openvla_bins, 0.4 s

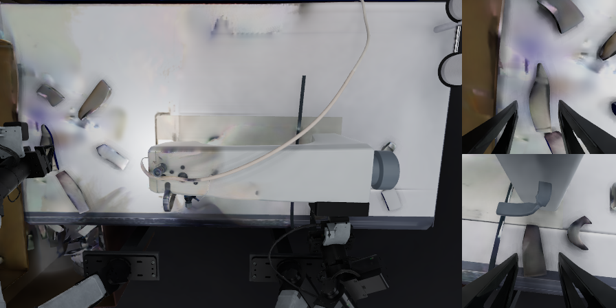R 239 156 860, -4 -75 66, 99 -10 -5, 58. L -482 -11 836, -1 -45 89, 100 -7 -2, 58. Camera 857, -2 19 -98

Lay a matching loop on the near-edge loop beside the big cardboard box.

128 128 130 127 128 128 149 128 128 130 128 128 128 150
